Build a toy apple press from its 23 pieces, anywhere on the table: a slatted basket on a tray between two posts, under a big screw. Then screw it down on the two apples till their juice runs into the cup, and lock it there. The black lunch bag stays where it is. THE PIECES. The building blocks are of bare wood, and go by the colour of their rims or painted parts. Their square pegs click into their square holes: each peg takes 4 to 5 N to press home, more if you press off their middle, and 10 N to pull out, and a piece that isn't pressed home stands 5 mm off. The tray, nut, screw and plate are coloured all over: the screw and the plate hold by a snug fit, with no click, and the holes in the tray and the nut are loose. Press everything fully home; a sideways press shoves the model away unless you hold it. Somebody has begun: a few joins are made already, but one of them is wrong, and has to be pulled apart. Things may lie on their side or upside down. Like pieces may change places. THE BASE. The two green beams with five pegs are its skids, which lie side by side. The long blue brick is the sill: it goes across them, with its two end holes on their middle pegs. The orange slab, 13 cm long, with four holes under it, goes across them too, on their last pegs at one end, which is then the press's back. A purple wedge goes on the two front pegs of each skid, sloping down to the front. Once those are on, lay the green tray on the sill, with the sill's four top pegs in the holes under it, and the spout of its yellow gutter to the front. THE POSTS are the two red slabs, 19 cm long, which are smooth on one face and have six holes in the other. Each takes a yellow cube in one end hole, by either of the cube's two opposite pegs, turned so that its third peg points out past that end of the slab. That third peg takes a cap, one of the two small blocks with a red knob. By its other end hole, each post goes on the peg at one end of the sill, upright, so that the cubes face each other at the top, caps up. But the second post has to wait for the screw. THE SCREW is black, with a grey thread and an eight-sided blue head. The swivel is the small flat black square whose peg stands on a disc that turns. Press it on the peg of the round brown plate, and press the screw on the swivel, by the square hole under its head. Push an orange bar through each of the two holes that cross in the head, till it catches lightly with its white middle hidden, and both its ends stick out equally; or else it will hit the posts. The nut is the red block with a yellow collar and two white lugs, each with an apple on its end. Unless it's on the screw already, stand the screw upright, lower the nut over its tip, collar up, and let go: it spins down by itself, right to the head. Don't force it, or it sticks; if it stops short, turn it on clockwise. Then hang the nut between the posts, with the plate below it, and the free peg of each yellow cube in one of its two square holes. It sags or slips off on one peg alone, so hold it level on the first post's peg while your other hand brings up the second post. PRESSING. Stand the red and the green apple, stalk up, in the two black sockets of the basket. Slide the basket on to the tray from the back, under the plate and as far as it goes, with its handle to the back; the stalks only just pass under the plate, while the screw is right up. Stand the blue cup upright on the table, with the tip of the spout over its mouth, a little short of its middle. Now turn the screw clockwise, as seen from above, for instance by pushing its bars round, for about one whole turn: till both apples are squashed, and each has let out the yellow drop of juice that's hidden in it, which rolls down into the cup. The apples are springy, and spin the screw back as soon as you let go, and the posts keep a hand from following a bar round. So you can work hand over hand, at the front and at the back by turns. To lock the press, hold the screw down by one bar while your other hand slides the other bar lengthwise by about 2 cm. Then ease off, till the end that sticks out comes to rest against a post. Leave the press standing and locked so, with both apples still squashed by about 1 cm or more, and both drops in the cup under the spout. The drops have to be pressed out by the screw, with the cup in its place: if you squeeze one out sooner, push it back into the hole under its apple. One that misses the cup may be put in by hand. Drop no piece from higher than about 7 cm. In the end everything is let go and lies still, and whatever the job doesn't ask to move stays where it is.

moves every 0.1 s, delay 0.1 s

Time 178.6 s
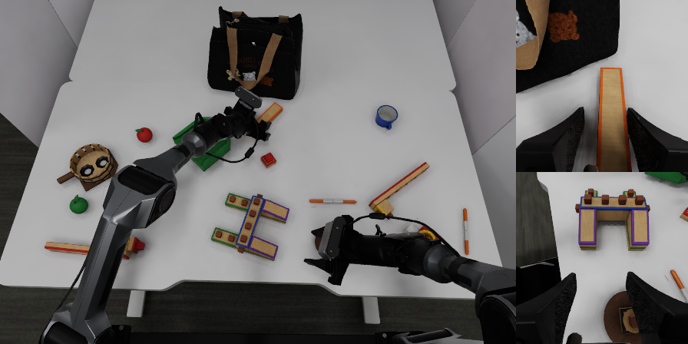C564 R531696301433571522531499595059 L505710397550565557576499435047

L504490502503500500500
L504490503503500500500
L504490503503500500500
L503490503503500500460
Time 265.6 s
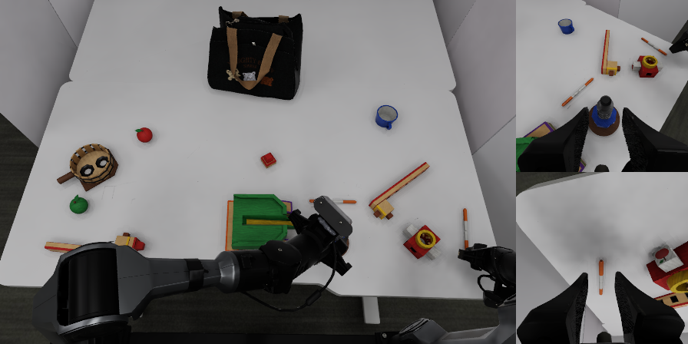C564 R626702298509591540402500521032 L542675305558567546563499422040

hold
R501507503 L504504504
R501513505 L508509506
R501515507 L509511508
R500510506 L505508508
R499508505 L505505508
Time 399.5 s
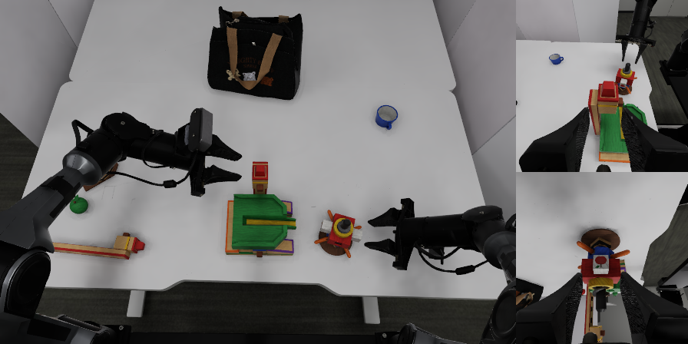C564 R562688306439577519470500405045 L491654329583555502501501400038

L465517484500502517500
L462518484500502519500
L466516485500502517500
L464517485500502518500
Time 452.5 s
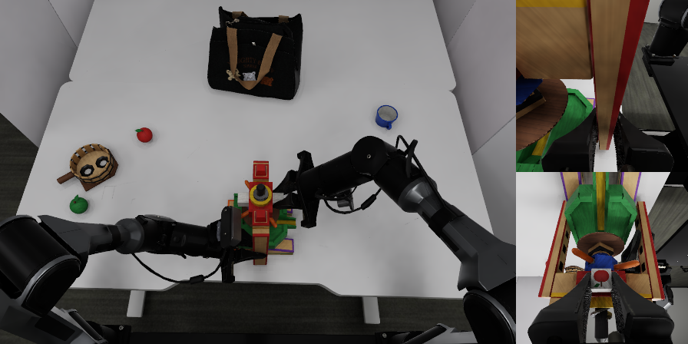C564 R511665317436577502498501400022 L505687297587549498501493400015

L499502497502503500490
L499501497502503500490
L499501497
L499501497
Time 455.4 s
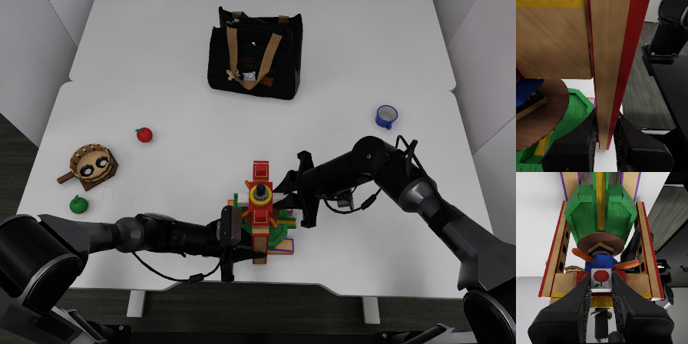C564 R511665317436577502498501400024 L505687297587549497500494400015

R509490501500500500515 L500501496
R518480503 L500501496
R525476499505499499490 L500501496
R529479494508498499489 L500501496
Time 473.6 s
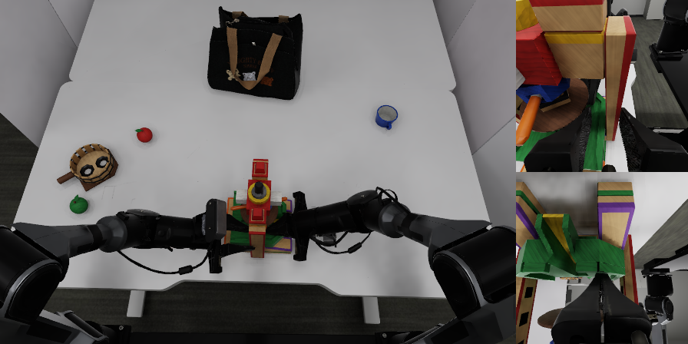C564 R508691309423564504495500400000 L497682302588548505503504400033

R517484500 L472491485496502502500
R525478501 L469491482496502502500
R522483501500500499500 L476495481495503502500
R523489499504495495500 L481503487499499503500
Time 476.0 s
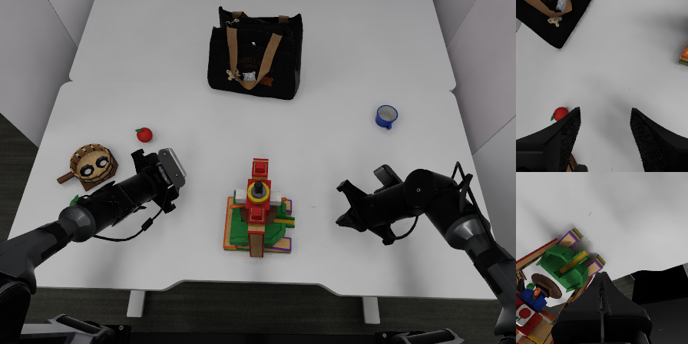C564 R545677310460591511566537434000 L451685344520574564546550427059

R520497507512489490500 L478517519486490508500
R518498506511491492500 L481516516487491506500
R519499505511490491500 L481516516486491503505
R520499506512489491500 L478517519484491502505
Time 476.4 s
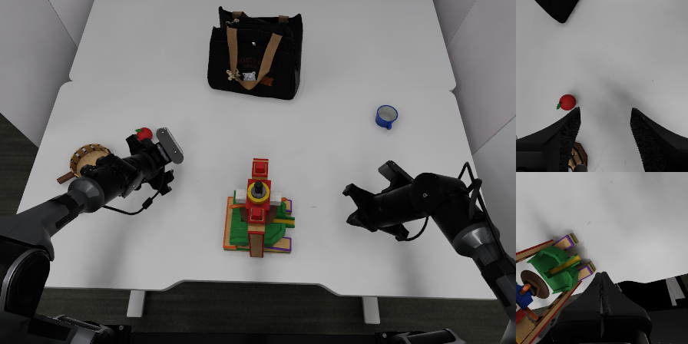C564 R550675310466593515576536447000 L444688353507582557552545428061

R519499507512491491500 L481516517485492501500
R520498508512490491500 L481516517485492498500
R520498508513490490500 L480517518484493496500
R519498508512490491500 L481516517485494495500
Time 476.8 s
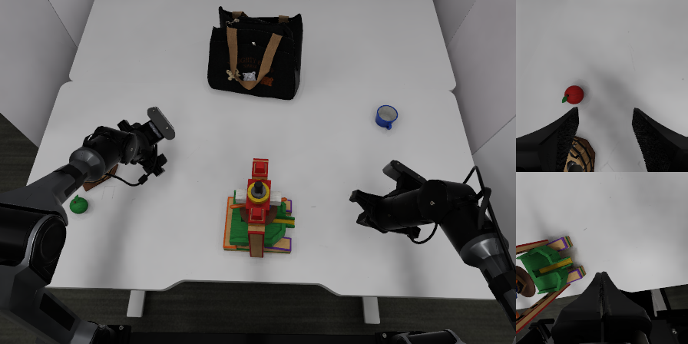C564 R555675310472594521585534460000 L436690363502589546560535428064

R520498508513490491500 L482516517485496492500
R521497508513489491500 L481517519486497489500
R519497508512490491500 L484516516487498489500
R519497509513490490500 L484515517489500487500
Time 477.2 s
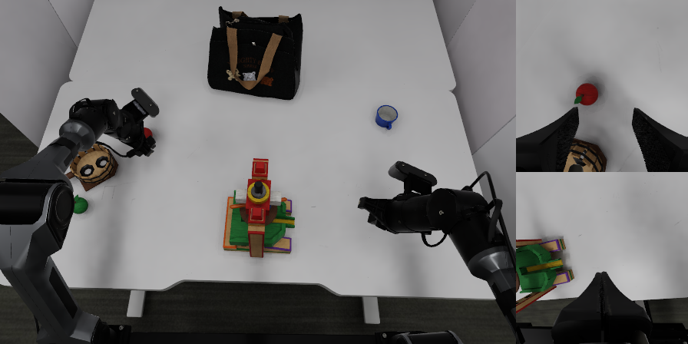C564 R561674311477593528592530474000 L428693373508593534568520429064

R520497509514489490500 L485515518491501485500
R519497508513491491500 L488514515492502486500
R521496508514489490500 L496512505494502491500
R523495509515487489500 L504510496495503496500
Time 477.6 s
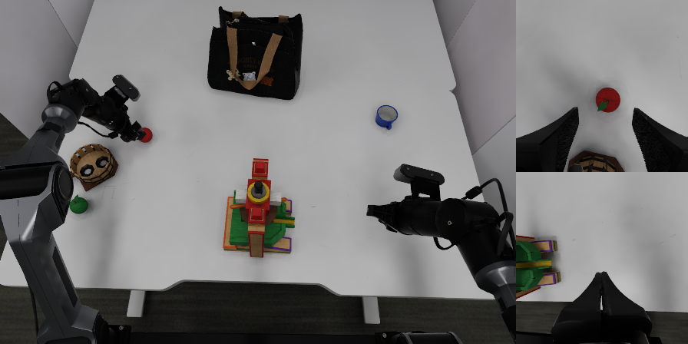C564 R566673311482592536596524488000 L421696381522593529571505430064

R524495509516486488500 L508509493496502499500
R521495509515488489500 L509508493496502500500
R518495508513490491500 L509508493496502500500
R512496508509494494500 L509508493496502500500
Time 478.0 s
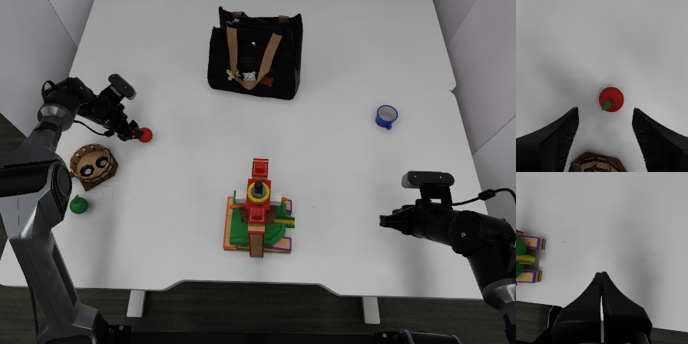C564 R573672312486588545599513506000 L420696382524593528571503430064

R511497507508495495500 L509508493496502500500
R511497507508496495500 L509508493496502500500
R512496506508496495500 L508508493496501500500
R512496507509496495500 L509508493496501500500
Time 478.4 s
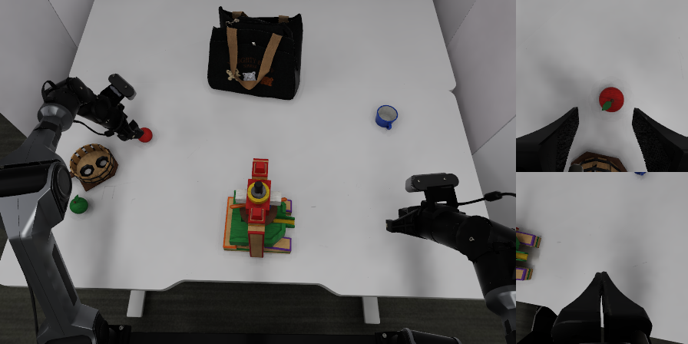C564 R575671312487586549599507514000 L420696382524593529571503430064

R512496507509496494500 L509508493496501500500
R510497506507497495500 L508508493496502500500
R508497506505499497500 L509509493496502500500
R506498505504500498500 L509508493496502500500
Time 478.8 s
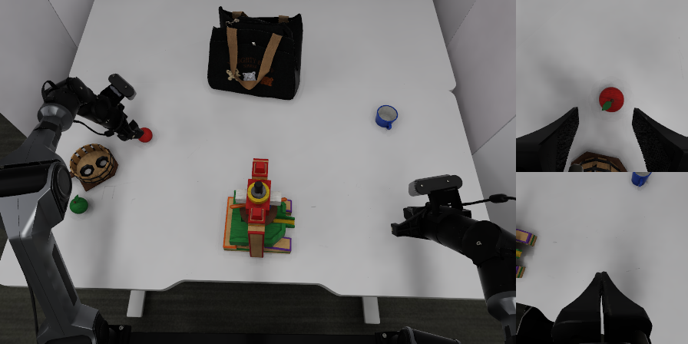C564 R577670313488584553598502520000 L420696382524593529571503429064

R505499505503501499500 L509508493496501500500
R504499505503501499500 L508508493496501500500
R505499505503502499500 L508509493496501500500
R505499504503502499500 L509508493496502500500
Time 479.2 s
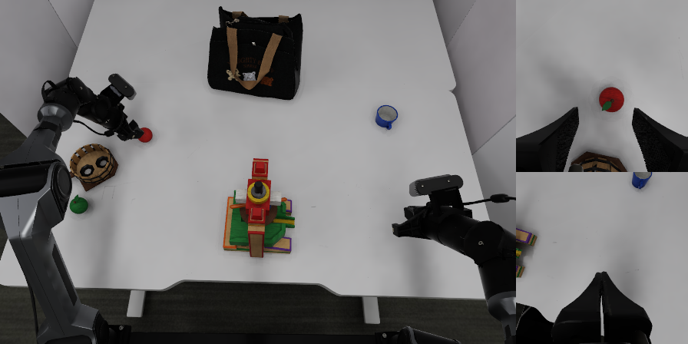C564 R578670313487583554598502521000 L420696382524593529571503429064

R505499504503502499500 L509508493496502500500
R505499505503502499500 L509509493496501500500
R505499505503502499500 L509509493496501500500
R505499505503502498500 L509508493496502500500
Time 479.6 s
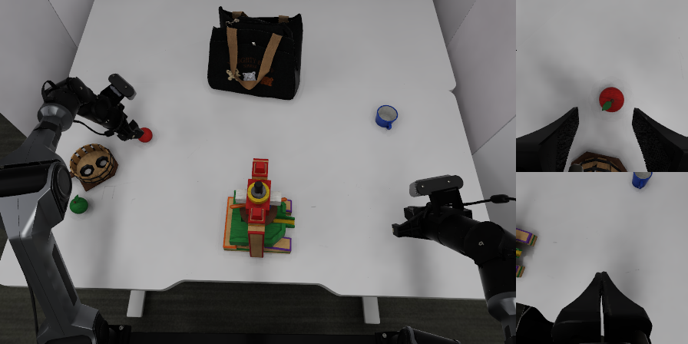C564 R578670313487583554598502521000 L420696382524593529571503429064

R505499505502502498500 L509509492495502500500
R505499505502502499500 L509509492496502500500
R505498504502502499500 L509509493496501500500
R504498504503501498500 L508509493496501500500
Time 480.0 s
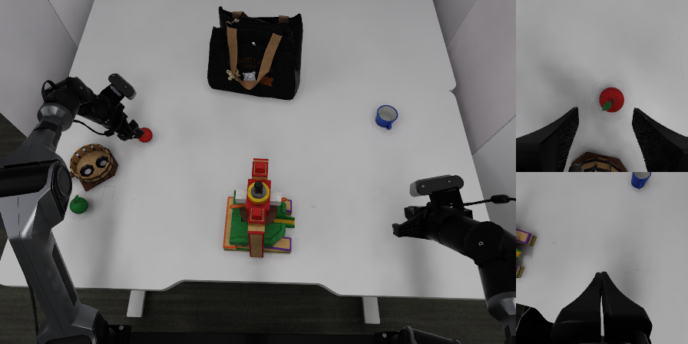C564 R578670313487583554598502520000 L420696382524593529571503429064

R504499505503501499500 L509509492495501500500
R504499505502501499500 L509509492495502500500
R504499504502501499500 L509509492496502500500
R504499504502502499500 L509509492496502500500
R504499504502502499500 L509509492496501500500
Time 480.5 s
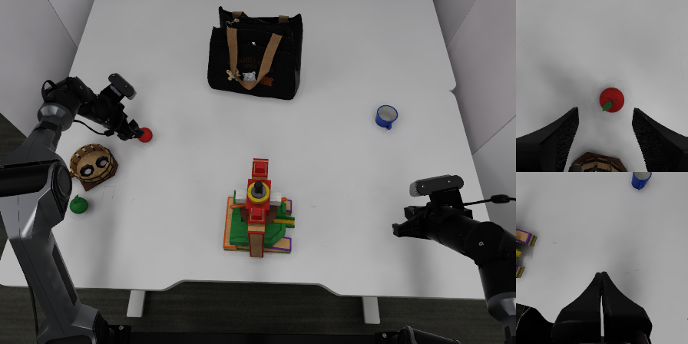C564 R578670313487583554598502521000 L420696382524593529571503429064

R504499504502502499500 L509509492495501500500
R504499504502502498500 L509509492495501500500
R504499504502501498500 L509509492495502500500
R505499504502501498500 L508509492496502500500
R505499505503501498500 L508509492496502500500
R504499505503501498500 L508509492496501500500
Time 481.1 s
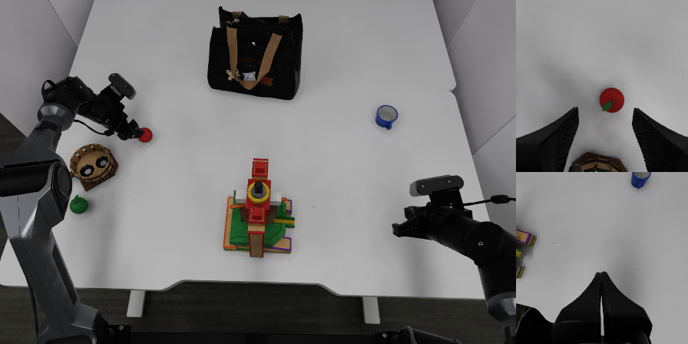C564 R578670313488583554598502520000 L420696382525593528571503429064

R504499505502501499500 L513519493495501500500
R504499505 L515527494495501500500
R504499504502501499500 L516531495495501500500
R504499504502501499500 L515526495496501500500
R504499504502502499500 L514524494496501500500
R504499504502502499500 L514522494497501500500
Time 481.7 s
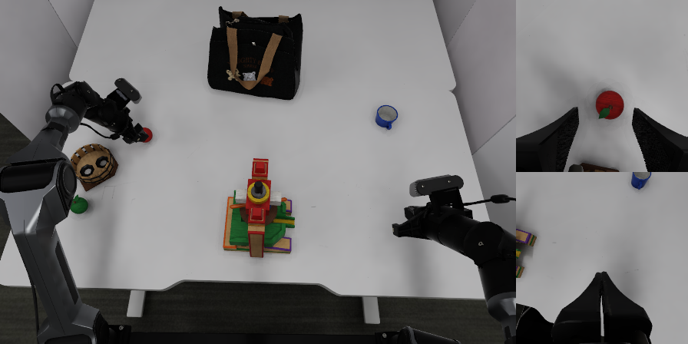C564 R578670313487583554598501520000 L422701382525593527570502429064

R504499504502502499500 L514522494497501500500
R504499504 L513522494496501500500
R504499504 L513521493496502500500
R504499504 L513520493496502500500
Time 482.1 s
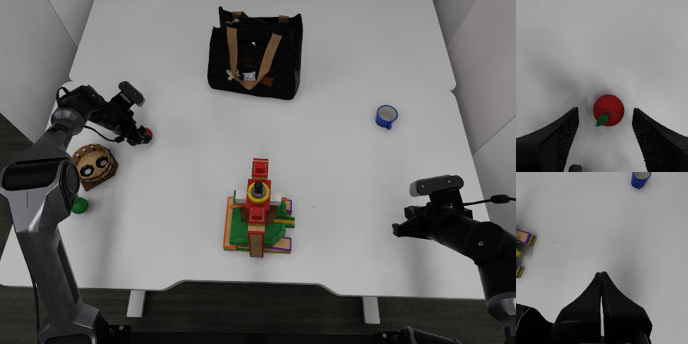C564 R578670313487583554598502520000 L423704383525593527571502429064

R504499504 L513519494497502501500
R504499505 L512517494497501501500
R504499505502501499500 L511515493497501501500
R504499504 L510513492496501500500
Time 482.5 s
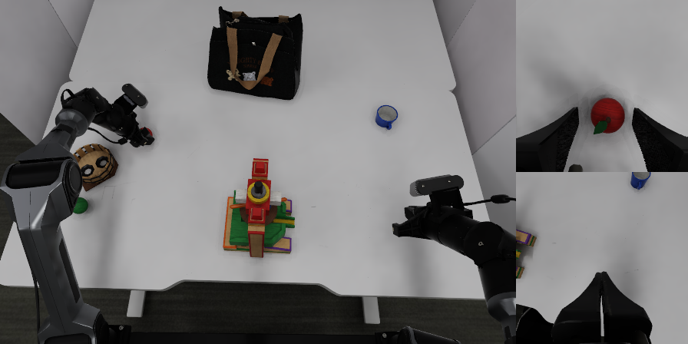C564 R578670313488583555598501520000 L424707383525593528571502429064

R504499504 L510513491496501500495
R504499504 L510512491496501500495
R503499504 L510511492496501500495
R503499504 L510512491496501500495
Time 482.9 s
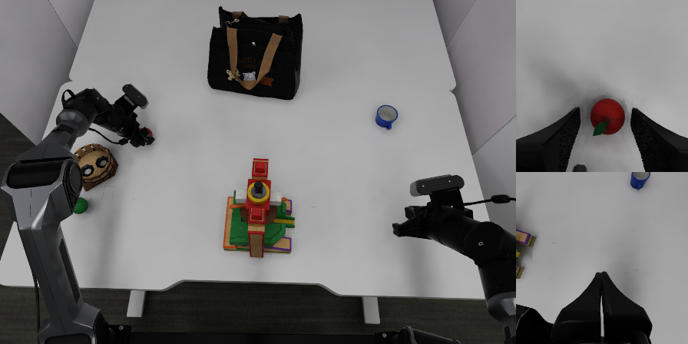C564 R578670313488583555598501520000 L424707383525593528571502429060

R503499504 L509511491496502501495
R503499504 L509511491496502501495
R503499504 L510511491496501500500
R503499503 L509512491496501500500
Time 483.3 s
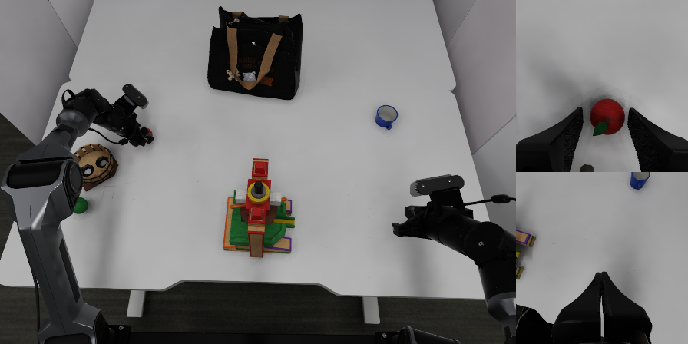C564 R578670313488583555598501520000 L424707383525593528571502429053

R502500502 L509512491496501501500
R501500502 L509511491496502501500
L509511492496502501500
L509512491496502501495
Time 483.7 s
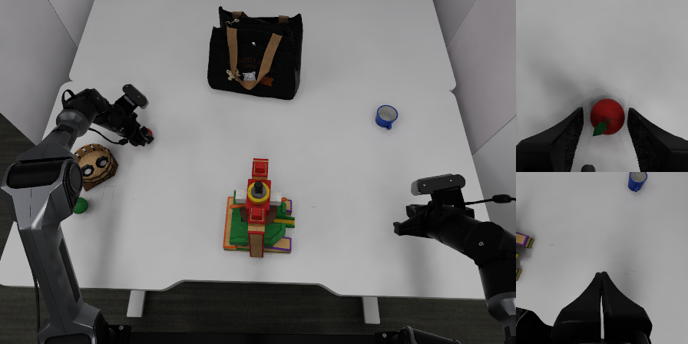C564 R579670314489582556598500519000 L424707383525593528571502429052

L509511491496501500495
L509511492496501501495
L509511492496502501495
L509511491496502501495
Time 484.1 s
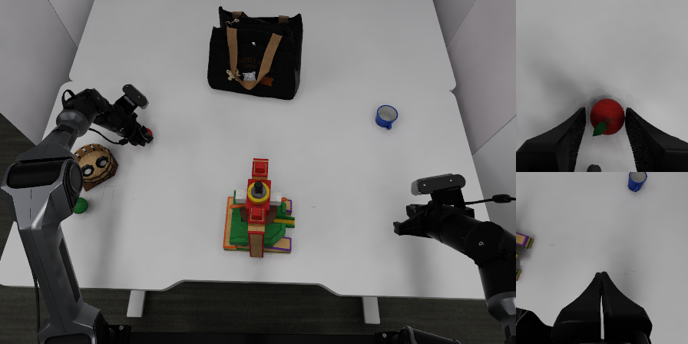C564 R579670314489582556598500519000 L424707383525593528571502429046

L509511491496502501495
L509511492496502501495
L509511492496501501495
L509511492496502501495
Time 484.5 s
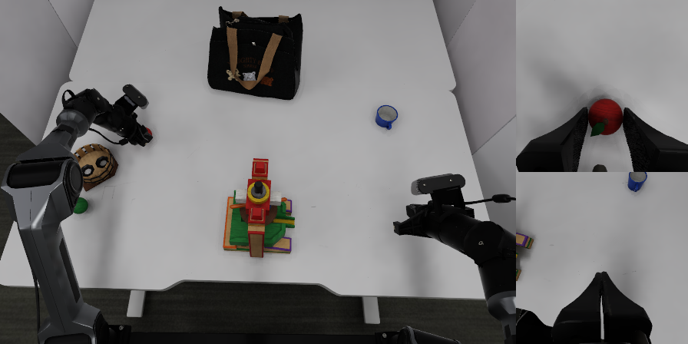C564 R579670314489582556598500519000 L424707383525593528571502429042

L509511491496502501495
L509511491496502501508
L509511492496502501500
L509510492496502501500
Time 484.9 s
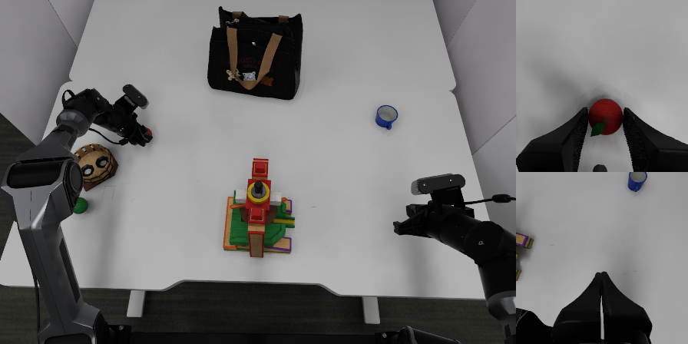C564 R579670314489582556598500519000 L424707383525593528571502429041

L509510492496502501500
L509511492496502501500
L509511491496502501500
L509511492496502501500
L509511492496502501500
L509510492496502501500
L509511492496502501500
L509511492496502501500
L509511492496502501500
L509511492496502501500
L509511492496502501500
L509510492497502501500
L509510492497501500500
L508510492497501500500
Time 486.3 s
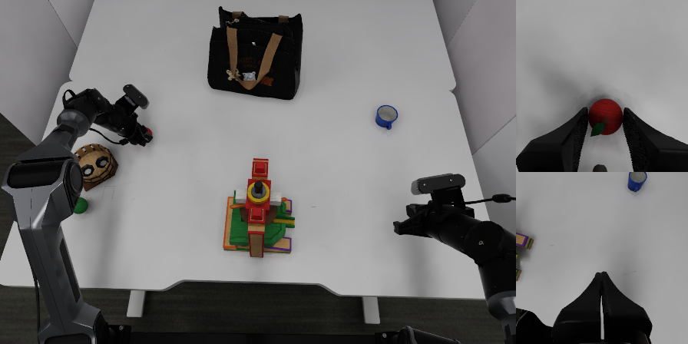C564 R579670314489582556598500519000 L425707384525593528571502429041

L507510492496501500500
L507510492496501500500
L506497490497501500500
L504483489497502500500
L491475481497504501500
L477466475499505501500
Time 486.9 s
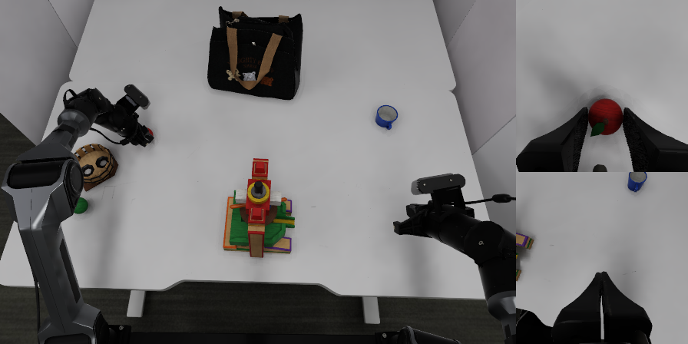C564 R579670314489582556598500519000 L425706382525593526570501428041

L468467472501505502500
L463472471501505502500
L467476473501505501500
L471479473501506500500
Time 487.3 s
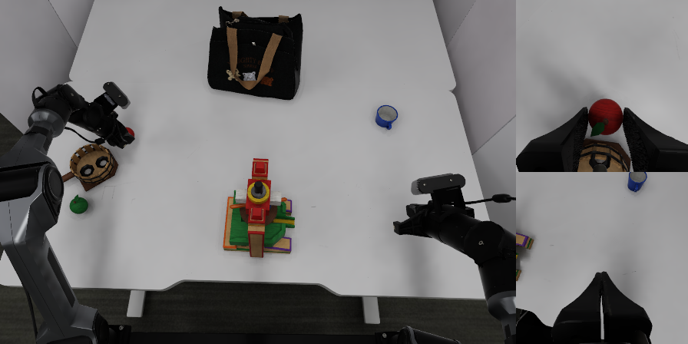C564 R579670314489582556598500519000 L415696376525593526566504425041

L471481473501505499500
L474484475500505499500
L478493477499504499500
L483500480498504498500
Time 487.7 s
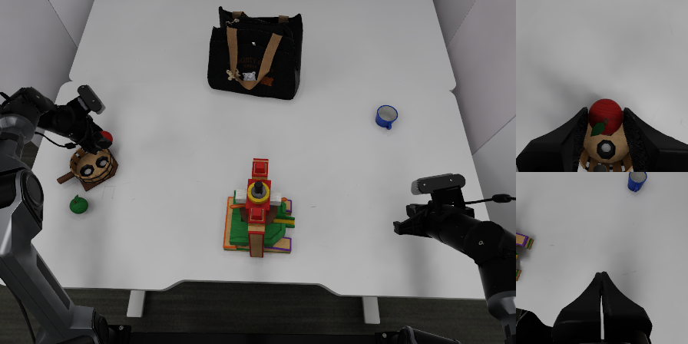C564 R579670314489582556598500519000 L404691369526593527562505421041

L487504482497503498500
L491504485497502498500
L495507489498501498500
L499510491498501498500
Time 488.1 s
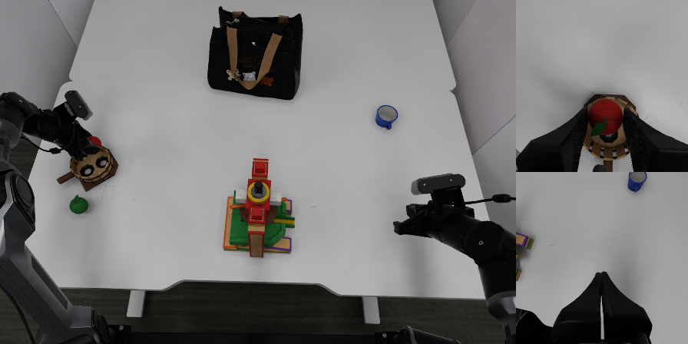C564 R579670314489582556598500519000 L399691365527593525559505420041

L501512493498500498500
L501513494
L500512495
L499512496
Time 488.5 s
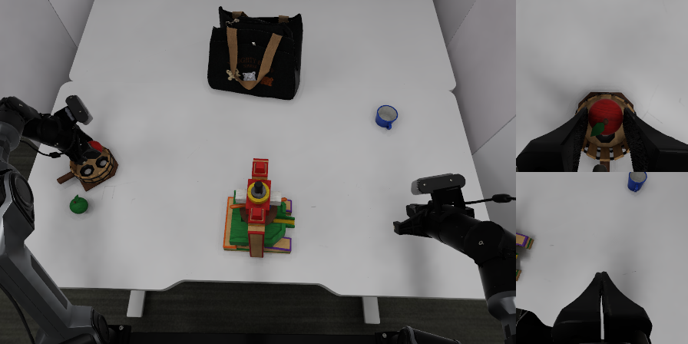C564 R579670314489582556598500519000 L399694364528593523558502419041

L498511497
L499508497
L499505497
L500504497
